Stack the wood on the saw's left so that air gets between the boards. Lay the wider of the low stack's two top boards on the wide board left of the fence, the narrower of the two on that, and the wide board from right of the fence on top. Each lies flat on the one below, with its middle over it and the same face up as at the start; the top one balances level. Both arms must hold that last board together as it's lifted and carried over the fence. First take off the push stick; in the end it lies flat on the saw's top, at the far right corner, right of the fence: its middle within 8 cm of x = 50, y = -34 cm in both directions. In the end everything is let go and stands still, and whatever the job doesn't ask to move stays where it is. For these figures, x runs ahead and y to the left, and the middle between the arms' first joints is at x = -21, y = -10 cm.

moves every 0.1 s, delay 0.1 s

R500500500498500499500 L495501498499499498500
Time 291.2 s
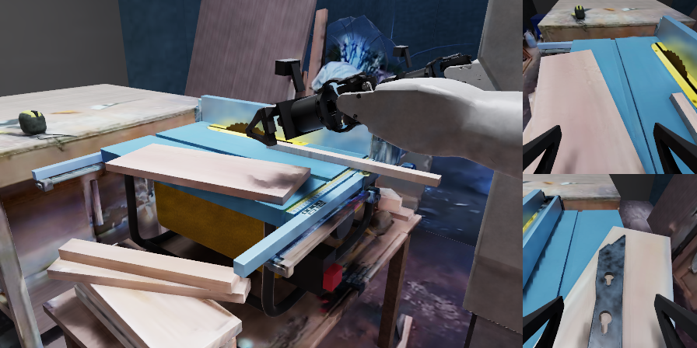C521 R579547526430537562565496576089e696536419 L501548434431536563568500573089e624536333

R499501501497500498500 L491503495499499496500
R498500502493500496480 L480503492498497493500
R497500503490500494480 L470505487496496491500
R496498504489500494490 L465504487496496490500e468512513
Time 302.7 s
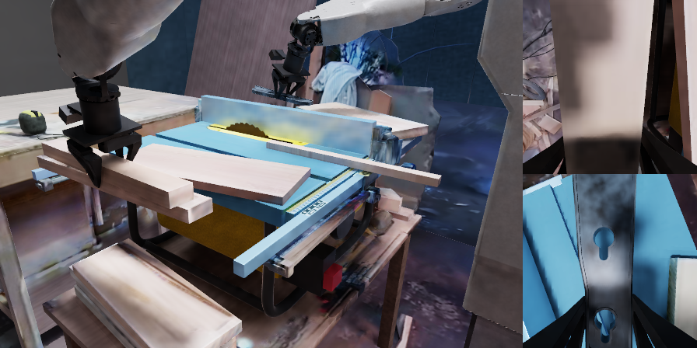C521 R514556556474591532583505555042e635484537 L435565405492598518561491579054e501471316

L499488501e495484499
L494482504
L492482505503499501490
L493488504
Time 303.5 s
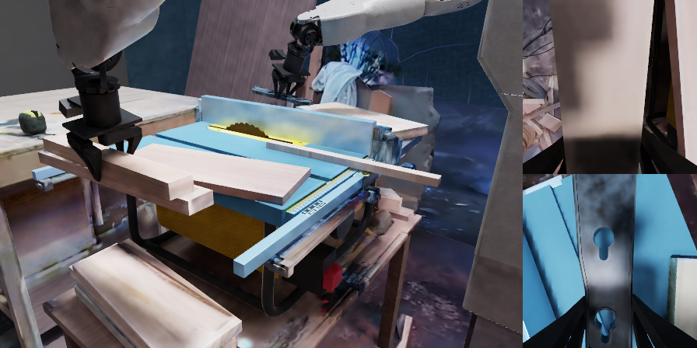C521 R514556557474591532583505555042e635484537 L436563404494598517561490578054e500467315

L495492502
L498497500
L502503498
L503504499
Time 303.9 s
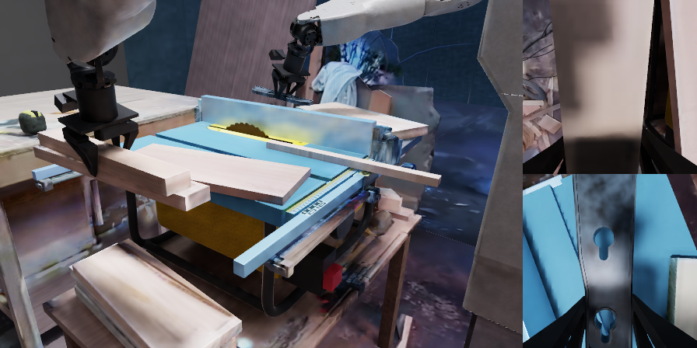C521 R514556556474591532583505555042e635484537 L434561405492598519561490579054e499466315

hold
hold
hold
hold
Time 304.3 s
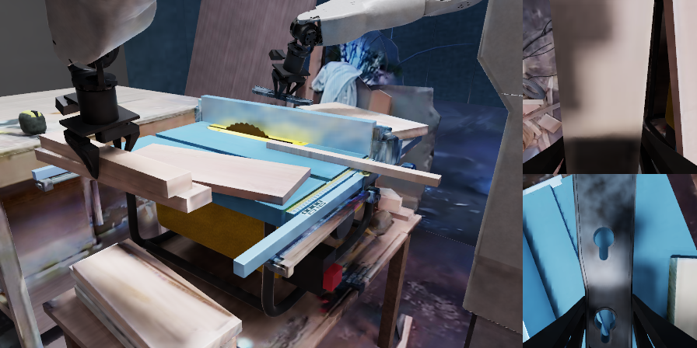C521 R514556556474591532583505555042e635484537 L434561405492598519561490579054e499466315

hold
hold
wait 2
R500503500 L503498503
R500505500 L506496506
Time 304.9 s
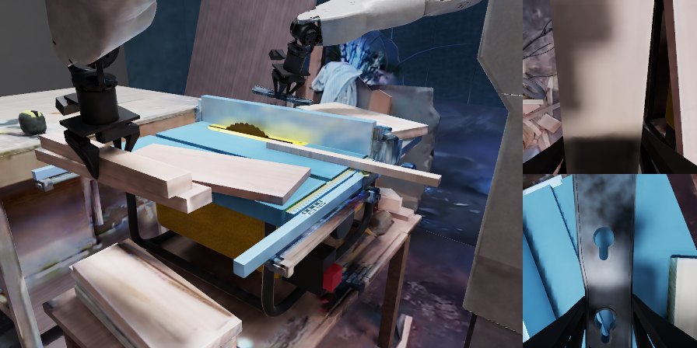C521 R514556556474591532583505555042e634484537 L435561405493598519560489579054e499466315

R500510500500501500490 L515494515
R501516499500502500490 L521492523
R500519499500503500490 L526493528
R501521498 L527495530e495497509
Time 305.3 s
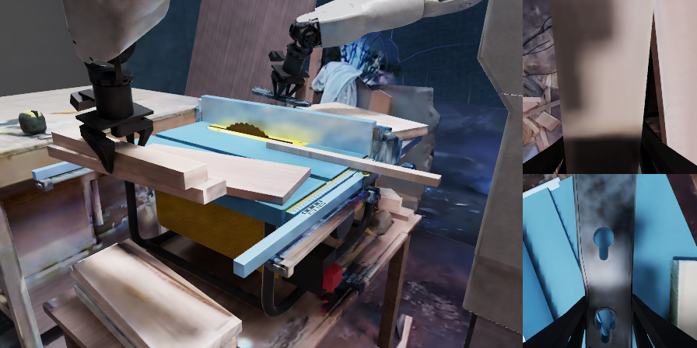C521 R513559557474591533585505553042e634485537 L442559411492598518560490580054e499466316

R501519498500502500490 L525497527e495498510
R500515499 L523494528
R500514499500502500490 L524496528
R499511500 L526498528
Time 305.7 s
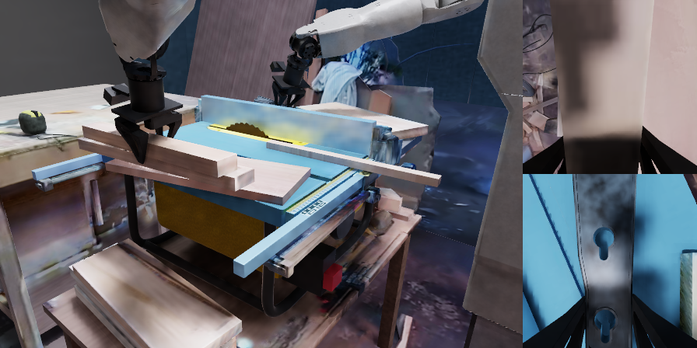C521 R514566557475591533586505550042e633488535 L451559422492598518560490580054e497466320

R499509499 L528500527
R500509499 L529501528
R500508499 L527502525
R500506499 L526506523
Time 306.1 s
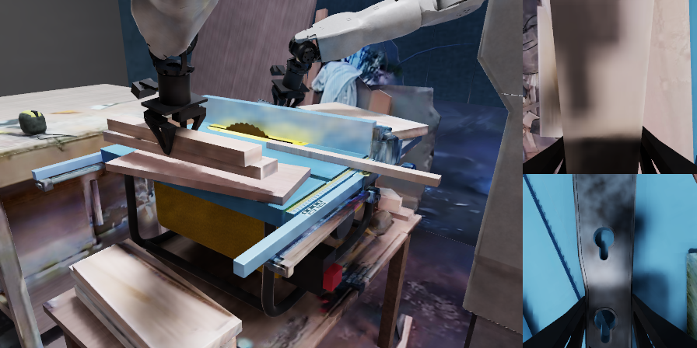C521 R514568557475591533586505550042e632489534 L460559431492598519560489579054e496468324

R499506499 L526509522
R499505499 L520513516
R500504499 L516516512
R500503498500501500517 L509514507
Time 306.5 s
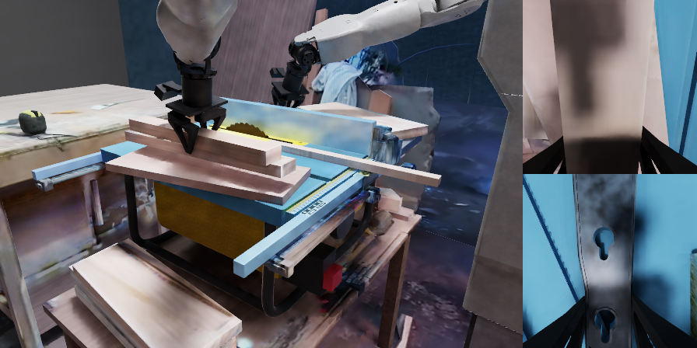C521 R514570557475591533587505550042e632490534 L469562440493598520560489579054e495471329

R500502499500501500517 L505513504
R499499498500500500516 L501510501
R500496499500500500505 L500507500
R501490500 L501505499
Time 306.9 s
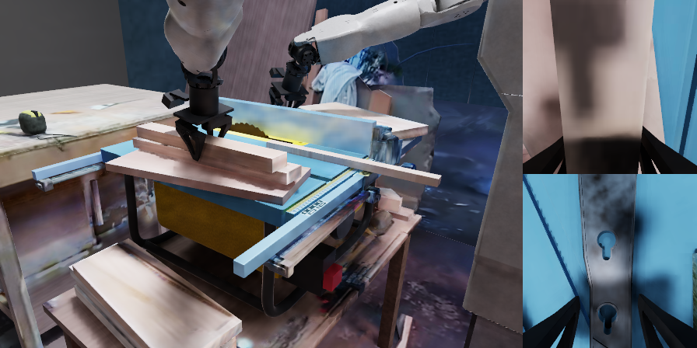C521 R514569557475591533587506549057e632489534 L470566441493598519560489579054e495473331

R501484501 L501505500
R505477502499500502500 L501504500
R510474504498501504500e522496508 L501504500
R522478505496502508500e540499510 L501503499499501500528
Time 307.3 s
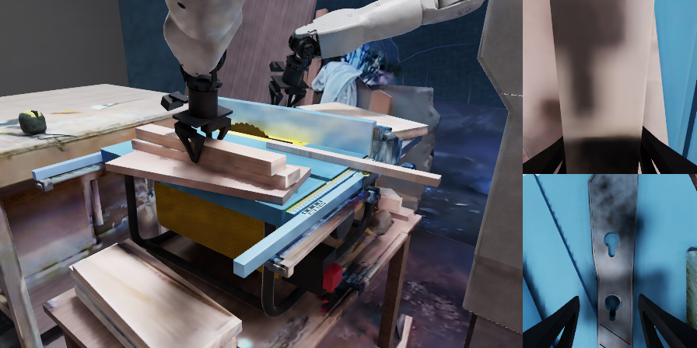C521 R513560556472590532586509550058e637488536 L470567441493598519560489579054e495474332

R532485504494502511500 L502503499499501500528
R545499503493502513500 L502502498499501500525
R549503503492503514500 L502503498499501500506
R537503503494503510500 L502504497
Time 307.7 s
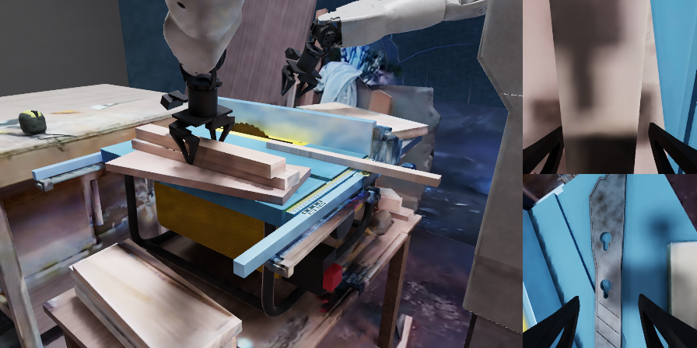C521 R524555556455586524583531547058e654487539 L469566441492598520560489579080e495474332

R536501504494503510500e550504496 L502502497
R535497499493502514500e554505493 L501499498
R529498497494501512500e546505492 L501498499
R543508500494502510500e551500491 L501493498
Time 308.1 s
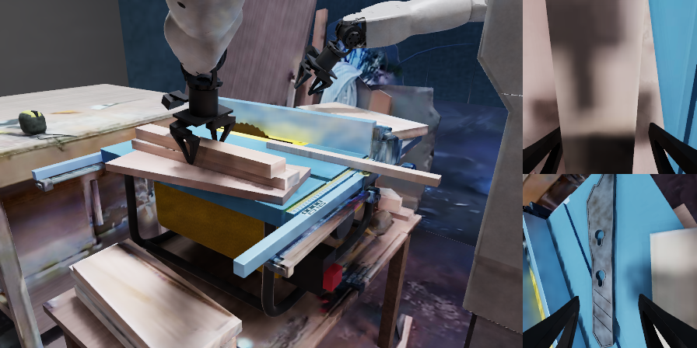C521 R533550556440578518576549543058e672487538 L470566441492598520561489579080e495473332

R545507501492503512500 L501488496
R536504501494502508500 L500489496
R536503504495502508500 L498483496
R532495501493502515500e542495487 L499477495501499501500
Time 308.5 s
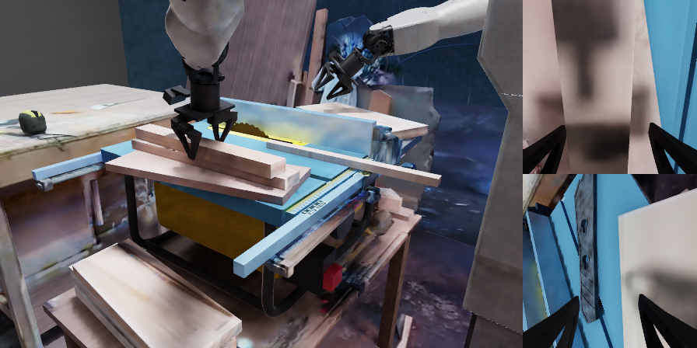C521 R545552557431571513570561536058e688486536 L471563440492598519561490578080e495472330

R529497500494502511500e536499487 L500480496
R539507498493502511500e540497485 L497477496502499504500
R545509496491502515500e544491484 L497474495503499505500
R539510496492502511500e536491487 L499478497503500504500
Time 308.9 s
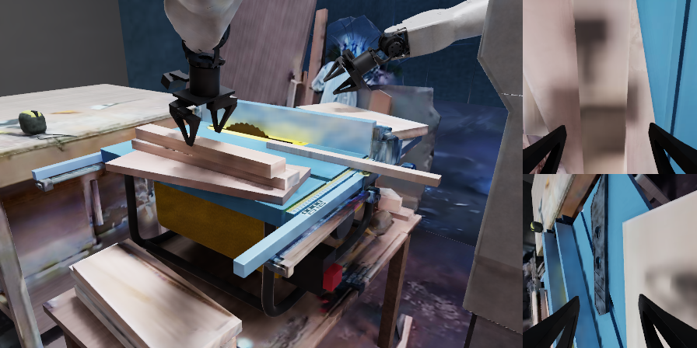C521 R554548557418556509556577530058e700484532 L472554439489597521561490578080e495468326

R544511499492502512500e535488487 L495479497504499505500
R545509500491502515500 L495478497506498507500
R535511500493502510500 L499483497504499505500
R537515501494502507500 L498488496503499504500
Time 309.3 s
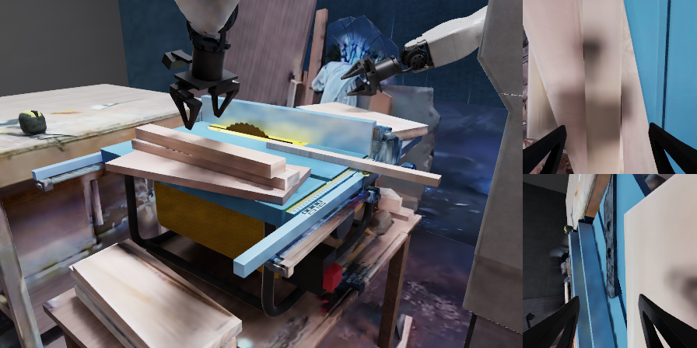C521 R566549557409541505541589521058e710481529 L471547438483595526561489578080e496466321

R535508501493502513500e521498487 L496491498502499503500
R527504500495502510500e517502487 L498493499
R534510499493502511500e519505484 L498496499
R538514496492502512500e520508481 L498498499
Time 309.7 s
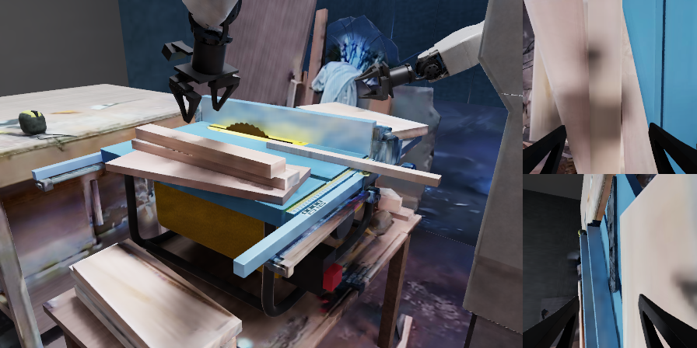C521 R575548558404527505527595515058e717480526 L470544438479594528561490578080e497465319

R539515496491502512500e519509481
R531513496493502509500e515510483
R527511496493502509500e513510483
R525511496494501507500
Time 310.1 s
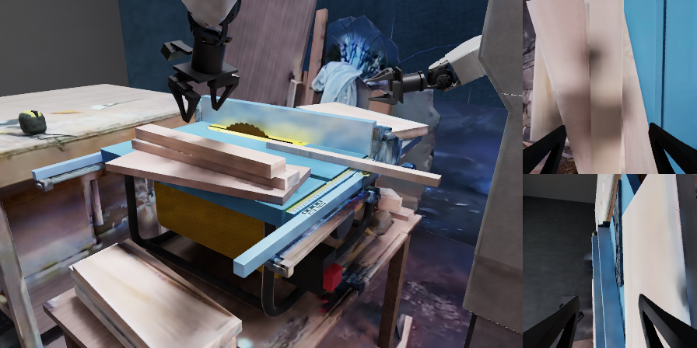C521 R583550559401517505517598509058e721481522 L470544438479594528561490578080e497464319

R521513496495501505500
R515509498497501503500e507512486
R509503500498501504500e507515484
R508504498498501503500e507516484
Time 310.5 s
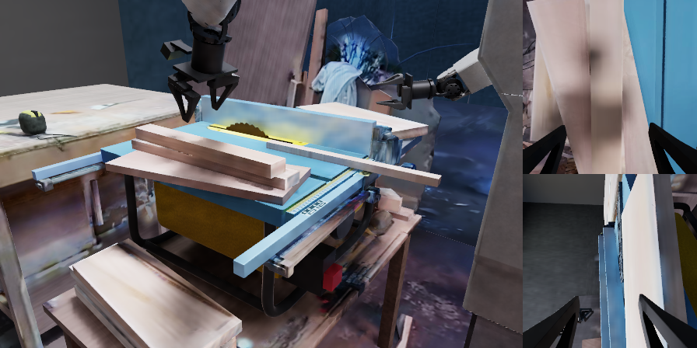C521 R589550560400507505507600505058e724485517 L470543438479594528561490579080e497464319

R511512492496500502500
R512512494496500501500
R509505499498501502500
R505502500e504513486
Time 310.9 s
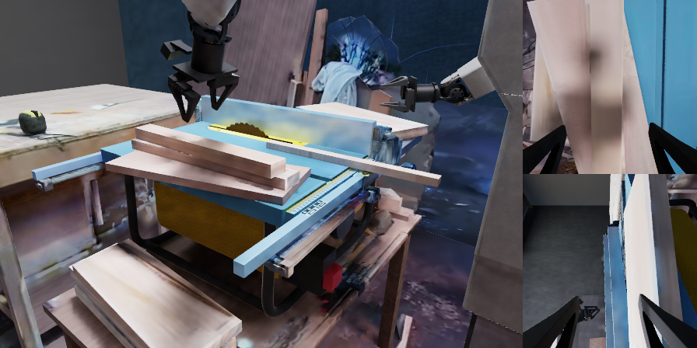C521 R593554557400505505505600500058e726489513 L470543438479594528561490579080e497464319

R502500501e503513487
R503505497
R504511492497499499500
R502505497
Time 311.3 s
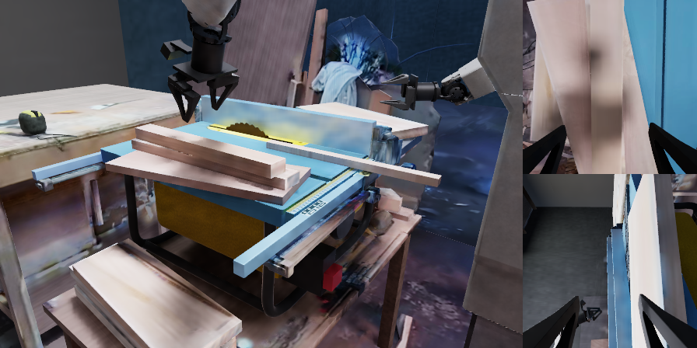C521 R594554557400504505504600500058e727491510 L470543438479594528561490579080e497464319

R500499503
R499497503
hold
hold
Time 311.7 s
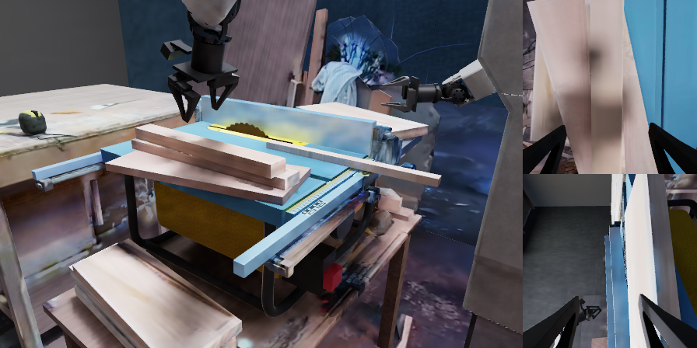C521 R594553558400504505504600500058e727491510 L470543438479594528561490579080e497464319

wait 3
R501504500
R500507501
R500516501e496526481
R499522500e493536474
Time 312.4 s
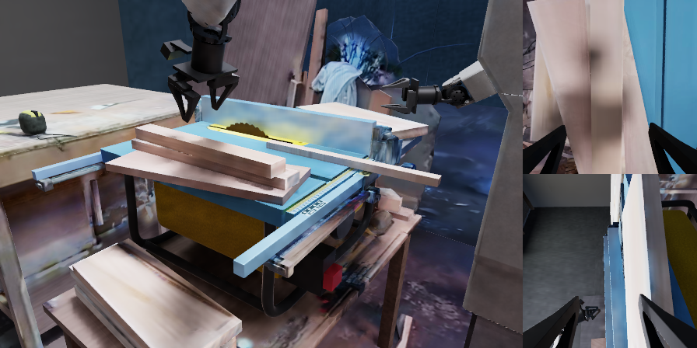C521 R594555559400504504504600501058e725495508 L470543438479594528561490579080e497464319

R498530499e488539473
R498537495
R492526498
R486512504e483525487
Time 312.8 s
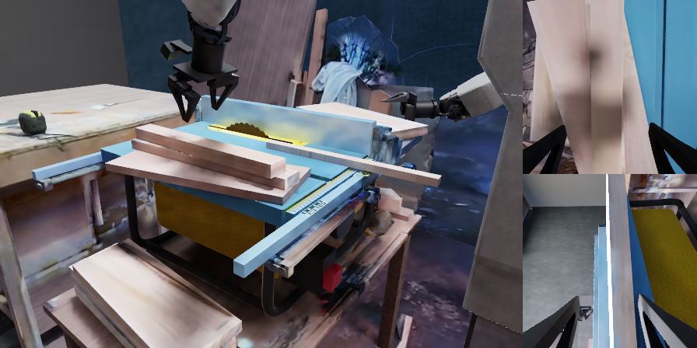C521 R594568557400505505505600499058e722506501 L470543438479594528561490579080e497464319

R481500508e483523489
R478499504
R478504497
R478501500
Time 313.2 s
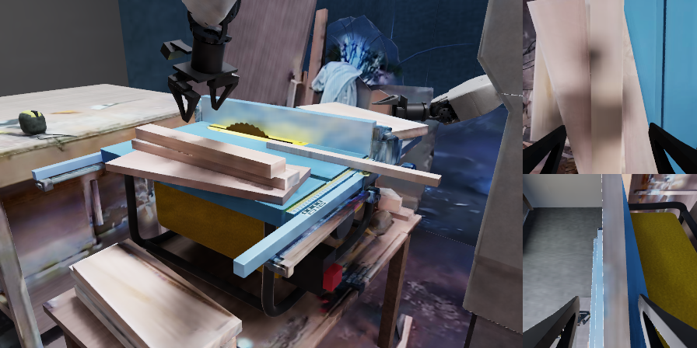C521 R586569559400504505504600499058e715514497 L470543438479594528561490579080e497464319

R481500503e485515493
R483497503e486515493
R488499501500501501460
R493502498500500500460
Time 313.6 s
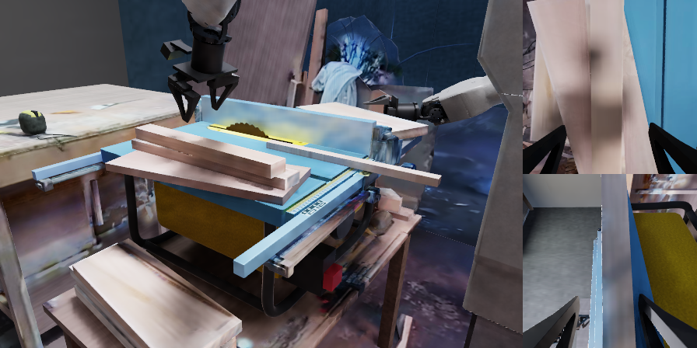C521 R580568560400503506503600500045e710518496 L470543438479594528561490579080e497464319

R497501500500500500460
R498497500500500501476
R499498501500500500476
R499498501500500500476
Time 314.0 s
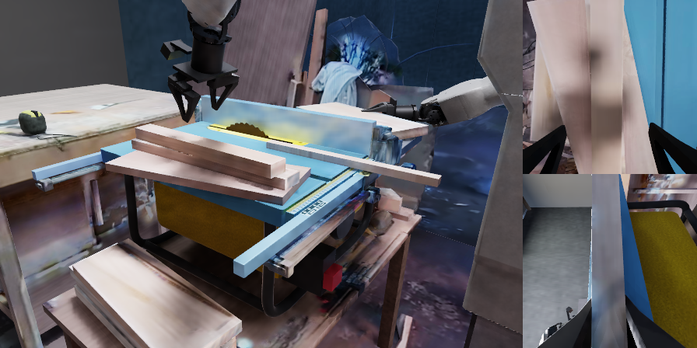C521 R580570560400504506504600500025e709519496 L470543438479594528561490579080e497464319

hold
R500498500500498500490
R502498500500496500490
R503497499500494500490e498499504
R505497497500491500490e499496507
R506498494500489500490
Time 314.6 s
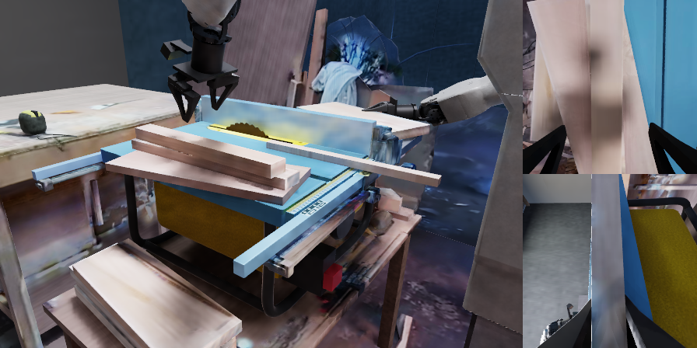C521 R580570560400504501504600500025e709518497 L470543438479594528561490579080e497464319

R506498494500489500490
R506498494500489500490
R507499494500489500490
R507500494500489499490e498486520
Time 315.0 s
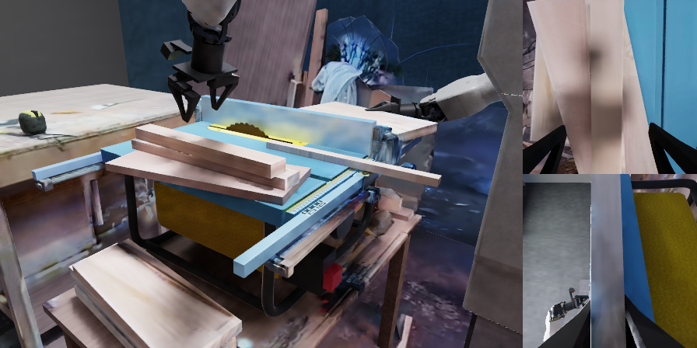C521 R583569558401503486503600501024e708515502 L470543438479594528561490579080e497464319

R507500494500489499490e498484522
R507498496500488499490
R507498498501489499490
R507500496500489499490
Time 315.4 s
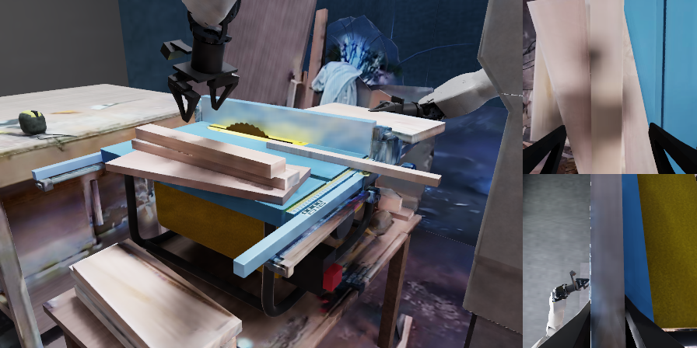C521 R585569556404503473503600502024e706511508 L470543438479594528561490579080e497464319

R506500494500491499490e496486518
R505500496500492499490e497484519
R504498500501494498490
R502497502501497498490
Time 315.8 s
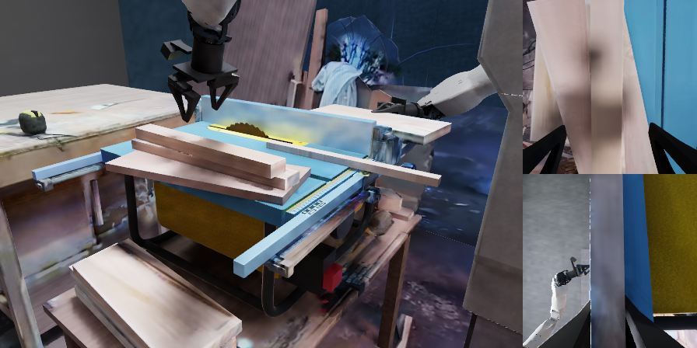C521 R586569554407503463503600502024e705508513 L470543438479594528561490579080e497464319

R502499501
R502500500e500495505
R502500501e500495505
R503500502
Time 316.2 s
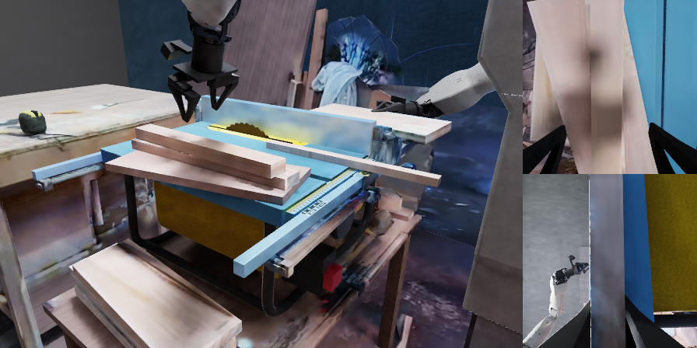C521 R586569554407503463503600502024e704507514 L470543438479594528561490579080e497464319

R502500501
R502501499
hold
hold
hold
